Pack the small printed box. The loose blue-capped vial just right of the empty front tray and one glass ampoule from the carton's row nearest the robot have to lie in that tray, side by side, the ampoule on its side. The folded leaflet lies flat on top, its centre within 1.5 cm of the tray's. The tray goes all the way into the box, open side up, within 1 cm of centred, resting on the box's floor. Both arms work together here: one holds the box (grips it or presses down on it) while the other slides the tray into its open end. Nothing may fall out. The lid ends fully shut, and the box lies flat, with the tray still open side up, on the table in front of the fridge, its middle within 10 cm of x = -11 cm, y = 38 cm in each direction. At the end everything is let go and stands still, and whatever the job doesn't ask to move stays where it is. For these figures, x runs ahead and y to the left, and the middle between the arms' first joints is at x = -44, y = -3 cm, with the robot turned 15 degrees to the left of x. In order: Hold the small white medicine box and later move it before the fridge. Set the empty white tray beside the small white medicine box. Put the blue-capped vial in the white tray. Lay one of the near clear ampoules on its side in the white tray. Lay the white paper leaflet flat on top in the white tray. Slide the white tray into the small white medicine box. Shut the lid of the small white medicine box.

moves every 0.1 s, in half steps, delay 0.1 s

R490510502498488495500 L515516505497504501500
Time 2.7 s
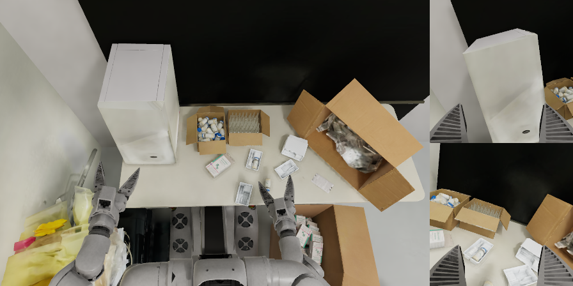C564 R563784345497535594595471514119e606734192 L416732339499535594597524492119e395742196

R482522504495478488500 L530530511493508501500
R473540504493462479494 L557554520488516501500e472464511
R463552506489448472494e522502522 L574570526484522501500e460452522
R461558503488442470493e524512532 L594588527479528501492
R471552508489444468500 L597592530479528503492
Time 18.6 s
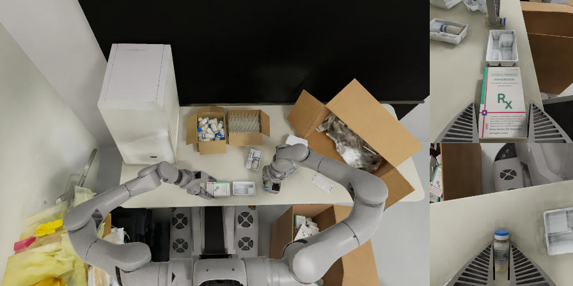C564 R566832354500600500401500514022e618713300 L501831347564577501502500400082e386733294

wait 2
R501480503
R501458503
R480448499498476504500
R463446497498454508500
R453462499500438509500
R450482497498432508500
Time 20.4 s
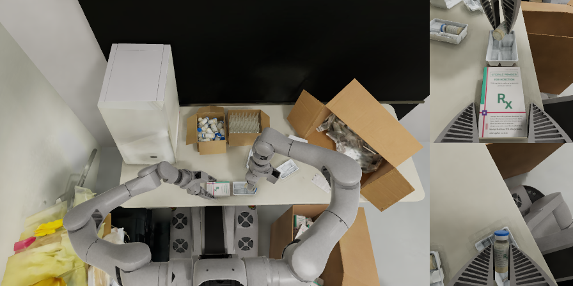C564 R542823347495599485459484410022e600713319 L501831347564577502502500400082e386733294

R453496492496446504500
R454496493496446504500e453454526
R464494495496458503500e461460521
R470490505499472502500
R485494504499488502500
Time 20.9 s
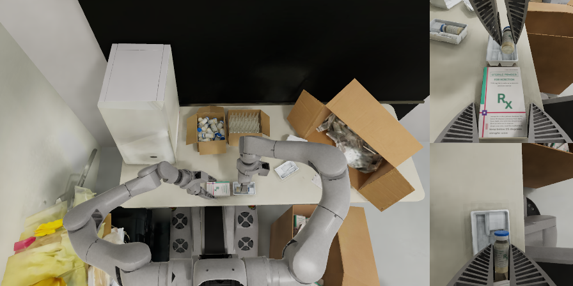C564 R533823345501598479501479402022e592705325 L501831347564577502502500400082e386733294

R495498502
hold
R500498504
R500498504
hold
hold
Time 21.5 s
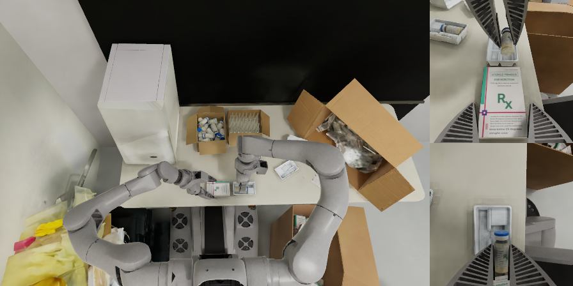C564 R532823346500598479503479402022e590704325 L501831347564577502502500400082e386733294

hold
R500510500
R502520501
R503528499
R503528499
R501516498
R501508498
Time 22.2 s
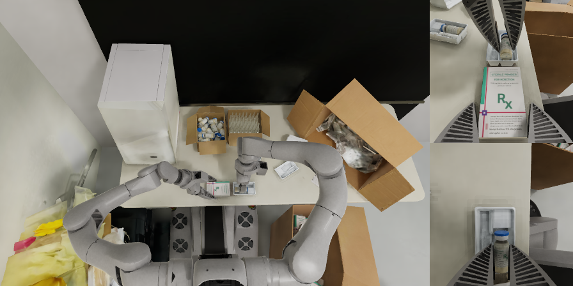C564 R532827346500598479503479402022e590706325 L501831347564577502502500400082e386733294

hold
hold
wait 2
R500502500500500500514
R500500500500500500510
R500500500500500500505
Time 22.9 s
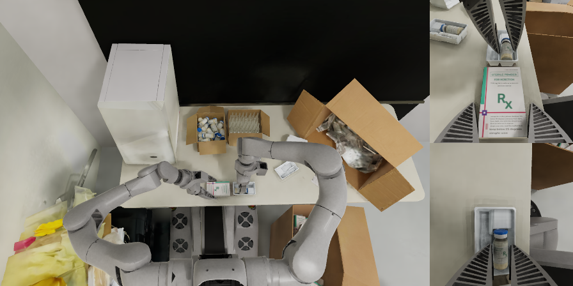C564 R532827346500598479503479402029e590707325 L501831347564577502502500400082e386733294

hold
hold
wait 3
R500478500
R499456502500502500500
R500440531508526502500
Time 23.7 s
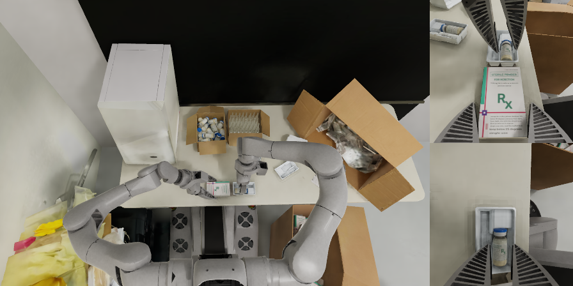C564 R533825346500598479503479402032e591706325 L501831347564577502502500400082e386733294

R498434562515548505500
R509442581519560507493
R511450586521564508493e529498483
R512462573517560506494e521494486
R510458574518552504500
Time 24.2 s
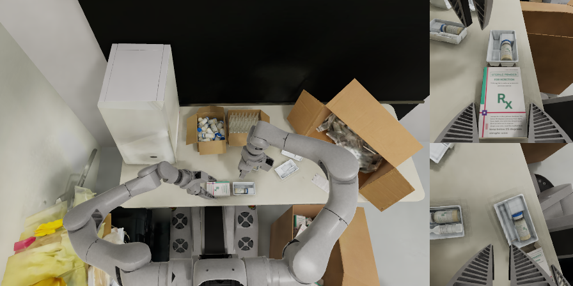C564 R533812363489599497456492410024e597704321 L501831347564577502502500400082e386733294

R507460571515550505500
R507464566515550505500
R505462579517556506493e512472490
R505456592519560507493e509468491
R503450618521566506494
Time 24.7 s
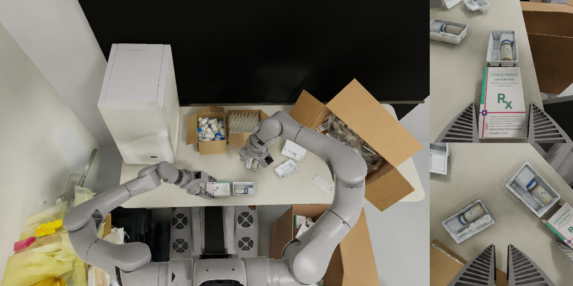C564 R534805379487598514423499436017e599702320 L501831347564577502502500400082e386733294

R501456623520568505500
R500470625513562504500
R497480622509554504500
R497498599504542502500e434530538
R494504580501532503500e431538535
